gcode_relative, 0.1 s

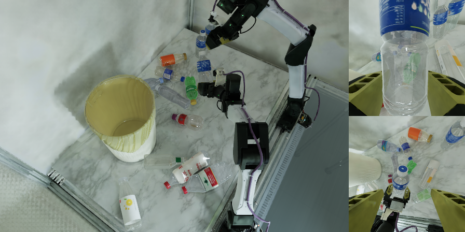R 423 -227 301, 39 22 -89, -18 -93 -31, 90. L 401 -129 153, 87 -33 -37, -45 -82 -35, 60. Camera 128 518 1029, 29 -42 -86, -83 -56 -1

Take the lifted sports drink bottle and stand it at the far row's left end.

T1 G91 G1 X1.4 Y2.7 Z-4.2 A0.7 B1.2 C-0.9 S91.0
T2 G91 G1 X0.0 Y-0.2 Z-0.4 A0.0 B0.0 C0.0 S53.5
